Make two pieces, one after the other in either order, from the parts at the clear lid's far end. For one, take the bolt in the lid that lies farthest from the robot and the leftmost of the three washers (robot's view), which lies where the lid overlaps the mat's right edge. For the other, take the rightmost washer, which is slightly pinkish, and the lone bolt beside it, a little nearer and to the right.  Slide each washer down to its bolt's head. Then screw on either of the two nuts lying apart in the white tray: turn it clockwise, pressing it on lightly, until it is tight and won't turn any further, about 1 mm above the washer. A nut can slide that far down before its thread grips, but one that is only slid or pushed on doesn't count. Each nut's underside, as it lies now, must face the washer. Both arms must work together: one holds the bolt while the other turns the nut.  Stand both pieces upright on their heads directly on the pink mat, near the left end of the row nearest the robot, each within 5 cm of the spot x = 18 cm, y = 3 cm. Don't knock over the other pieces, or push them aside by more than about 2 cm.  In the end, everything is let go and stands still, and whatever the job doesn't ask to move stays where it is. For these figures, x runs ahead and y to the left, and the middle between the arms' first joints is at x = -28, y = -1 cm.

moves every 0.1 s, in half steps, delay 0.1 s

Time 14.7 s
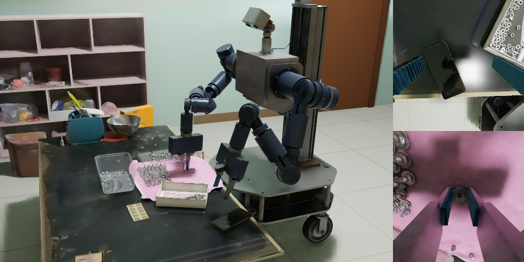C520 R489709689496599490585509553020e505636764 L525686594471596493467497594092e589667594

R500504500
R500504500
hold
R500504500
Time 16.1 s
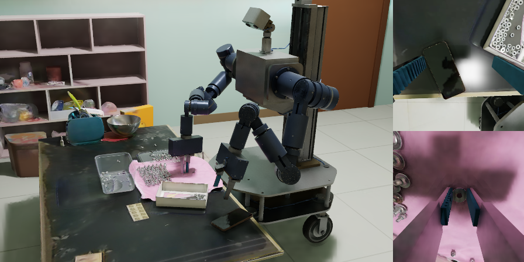C520 R488712689495599490585509553024e506636764 L525686594471596493467497594092e589667594

hold
hold
hold
hold
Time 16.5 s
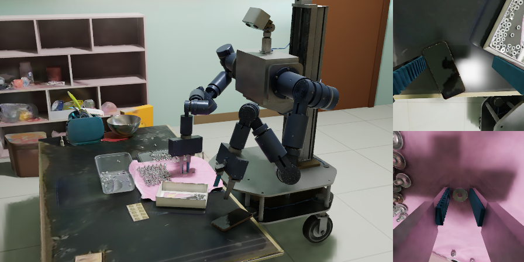C520 R488712689495599490584509553027e506636764 L525686594471596493467497594092e589667594

hold
R500488500
R500476500
R500474500
R498472499
R498472499
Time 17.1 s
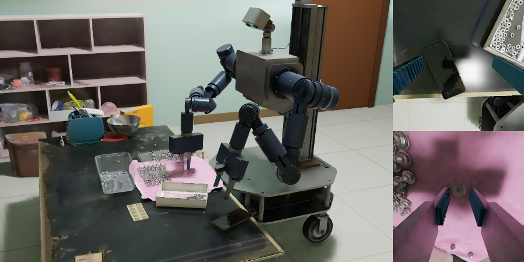C520 R489708689496599491584508553027e505635764 L525686594471596493467497594092e589667594

R500472500
R500484500
hold
hold
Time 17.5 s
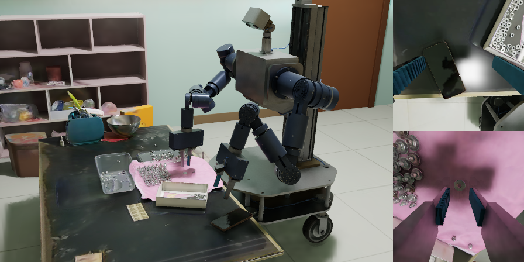C520 R489703689496599491584509553027e504634764 L525686594471596493467497594092e589667594

hold
R486500508500506500500e493504506
R453498529499522497500e482512519
R412496559500542496500e470520536
R380496592502560494500e463524548
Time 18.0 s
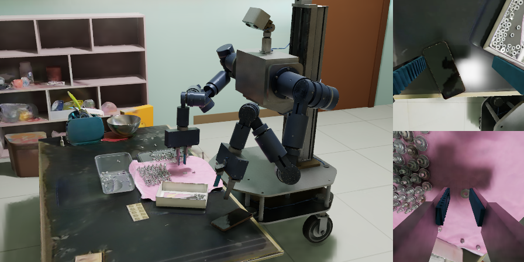C520 R481702693496599491590508542027e501635767 L525686594471596493467497594092e589667594

R367500621504572495500e461530560
R367506645505576493500e462532567
R381508654507576494500e467530567
R406510649507570494500e474526559
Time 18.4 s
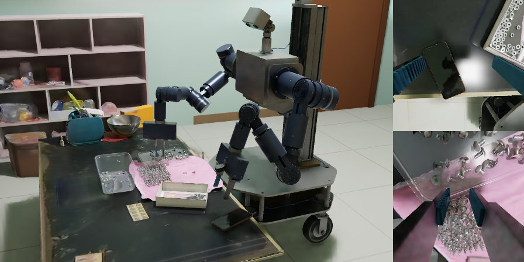C520 R453702721497600496599503488027e493641779 L525686594471596493467497594092e589667594

R434510625507554494500e482522549
R463508576504532495500e490512528
R488502527501510498500e497504509
R498500506
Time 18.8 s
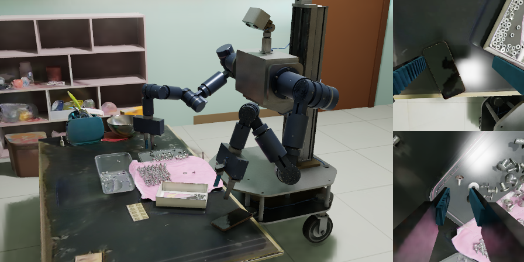C520 R441704743499600500590500455027e489645789 L525686594471596493467497594092e589667594

hold
hold
hold
R500506500500502500487
R500512500500502500487
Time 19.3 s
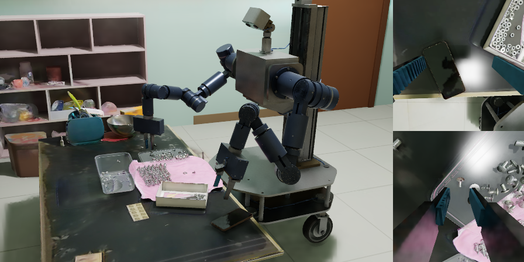C520 R441704743500600500589500455022e490645789 L525686594471596493467497594092e589667594

R501512498
R500510500500502500500
R500510500
R500510500500502500500
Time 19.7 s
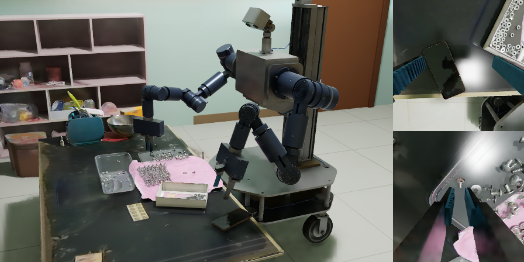C520 R441707743500600499589500454015e490646789 L525686594471596493467497594092e589667594

R502508501
R503508499
R501504498
R500502500500502500500
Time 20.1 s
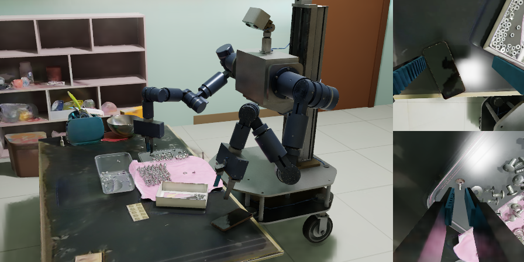C520 R441708743500600499588500453015e490647789 L525686594471596493467497594092e589667594

R500506500
R500506500
R500504500
R500504500
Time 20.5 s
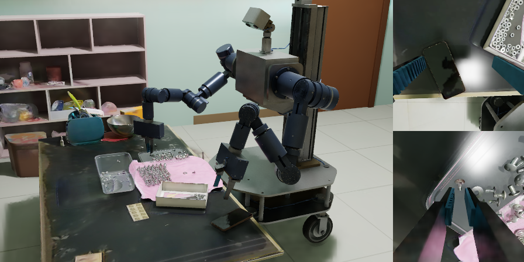C520 R441709743500600499588500452015e491647789 L525686594471596493467497594092e589667594

R500506500
R500506500
R500504500
hold
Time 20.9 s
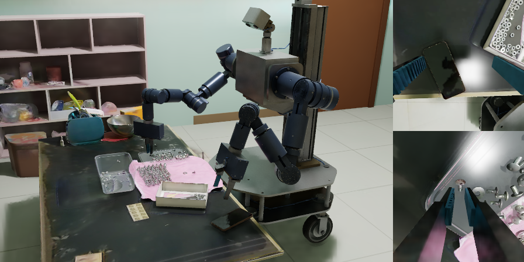C520 R441710743500600499588500452015e491647789 L525686594471596493467497594092e589667594

R500504500
R500506500
R500504500
R500504500
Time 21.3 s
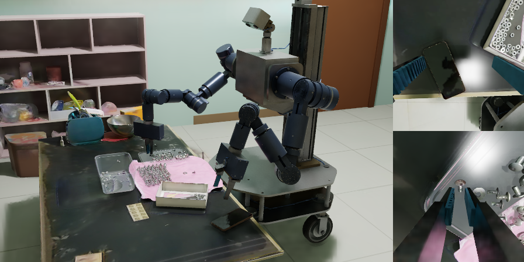C520 R441711743500600499588500452015e491647789 L525686594471596493467497594092e589667594

R500504500
hold
hold
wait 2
R500500500500500500485
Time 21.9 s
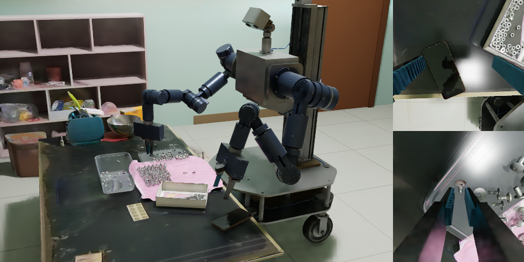C520 R441711743500600499588500452015e491647789 L525686594471596493467497594092e589667594

R500500500500500500485
hold
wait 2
R501488498
R500476500
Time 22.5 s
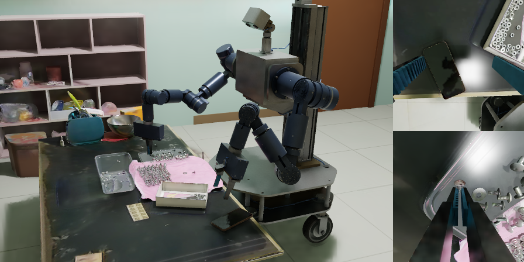C520 R441711743500600500588500452004e491647789 L525686594471596493467497594092e589667594

R500472500
R500480500
R500480500
R500474500
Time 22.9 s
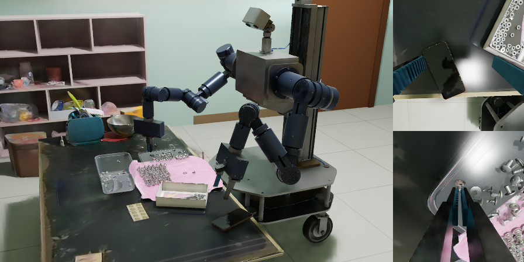C520 R441707744500600500588500453004e490646789 L525686594471596493467497594092e589667594

R500472500
R500478500
R500490500
hold
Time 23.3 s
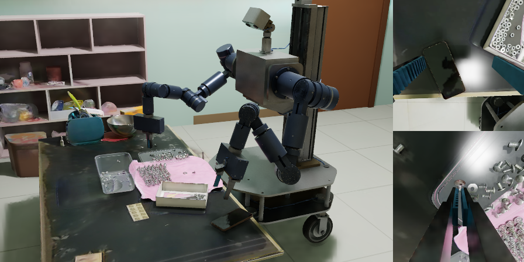C520 R442702743500600500588500453004e489645788 L525686594471596493467497594092e589667594

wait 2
R506500485e502498494
R521502448499502504496e507492481
R546506406496502505496e513486466
R571512377494500504496e520480452
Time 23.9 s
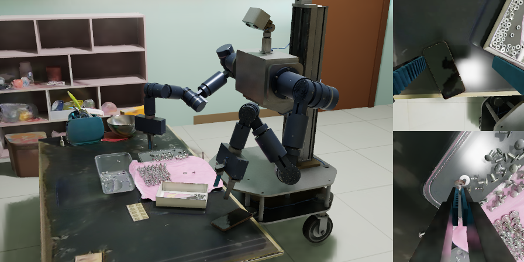C520 R445702736498600499587501451004e490643785 L525686594471596493467497594092e589667594

R591514365493502502496e527476444
R602518369493506502496e530472441
R605520383495508502496e533474446
R596520408496508500496e533476452
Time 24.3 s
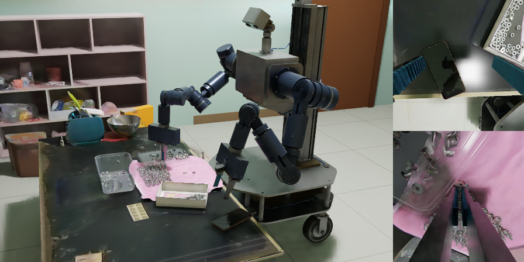C520 R468706704496600494584500446004e496638773 L525686594471596493467497594092e589667594

R576516434496508500496e526482465
R546510462e517490478
R518504487e509494488
hold
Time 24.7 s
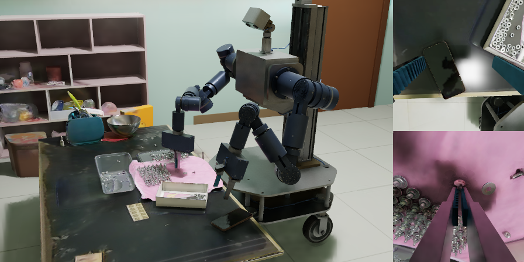C520 R479709695496600492583499444004e501635767 L525686594471596493467497594092e589667594

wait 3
R500504500
R500506500
R500506500
R500504500
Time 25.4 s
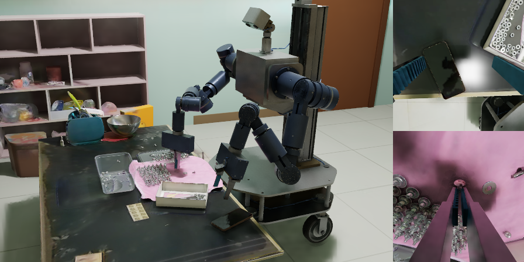C520 R479709694496600492583499444004e501635767 L525686594471596493467497594092e589667594

R500504500
R500506500
R500506500
R500504500
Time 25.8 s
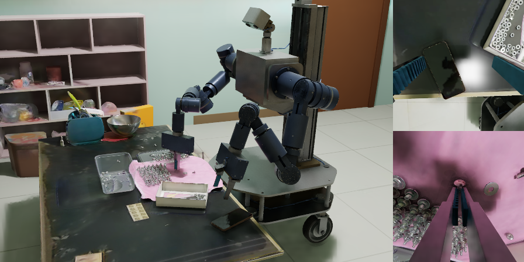C520 R479710695496600492582499443004e501635767 L525686594471596493467497594092e589667594

hold
R500504500
R500506500
R500506500
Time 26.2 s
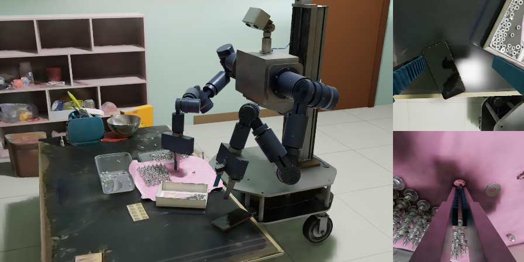C520 R478711695496600492582499443004e501636767 L525686594471596493467497594092e589667594

R500504500
R500504500
hold
hold
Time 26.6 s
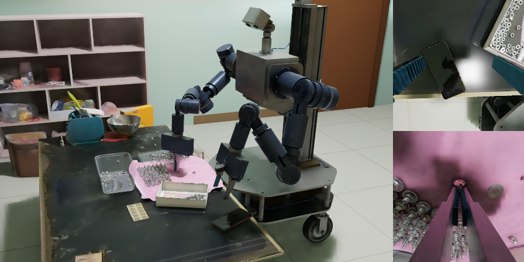C520 R478712695496600492582499443004e501636767 L525686594471596493467497594092e589667594

hold
hold
R500500500500500500514
R500500500500500500511
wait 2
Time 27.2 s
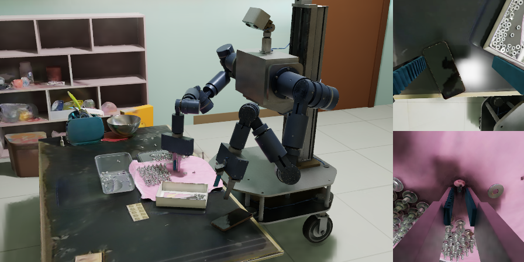C520 R478712695496600492582499443015e501636767 L525686594471596493467497594092e589667594

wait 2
R500488500
R500476500
R500472500
R500472500
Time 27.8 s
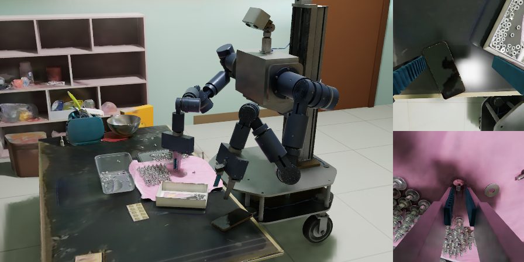C520 R479709695496600492583499444015e501635767 L525686594471596493467497594092e589667594

R500482500
R500492500
hold
hold
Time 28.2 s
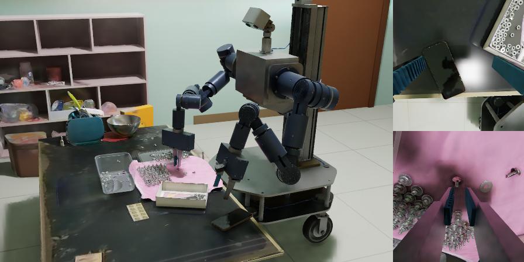C520 R479706695496600492583499444015e500634767 L525686594471596493467497594092e589667594

hold
R498500499501456503507 L497498509501504498460
R500500500504410506507 L495498519500510496460
R500498500505402508500 L494496521500510494460
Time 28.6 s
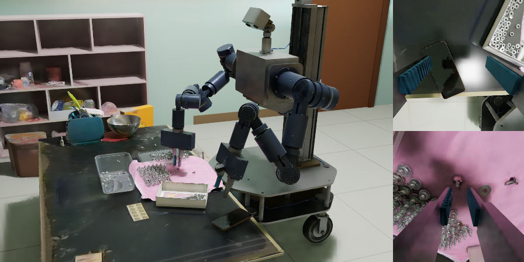C520 R479706695496600492594501467021e499633767 L525686595472596493468498595065e588666594

R500498500504402508500 L494496521500510494472e488478474
R500498500504402506500 L494496523500510496487e492474465
R498498499504404508500 L495496519498510495500
R498498499504404508500 L494496521500512494500
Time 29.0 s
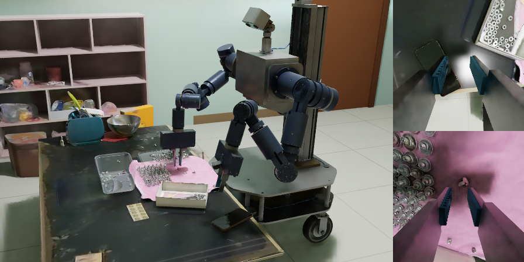C520 R479705695496600492590507544022e498631768 L524685600476597495476499597029e585662590

R499498502504402508500 L494496523500512494500e485476477
R500498500504402508500e502502501 L494496523500510496500e488470468
R498498499504402508500e506502496 L495496519500510496500
R499500502504402506500 L495498519500510494500
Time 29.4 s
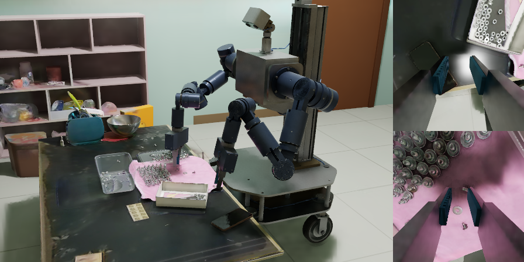C520 R478705695495600492532509594022e497630768 L523685605480598497484500599029e581658587

R500500500505402508500 L492498521500510494500e482470479
R500498500504404508500 L494496523498510495500e483462470
R500498500504402506500 L495494519498510495500
R499498502494442517500 L492496521500510494500
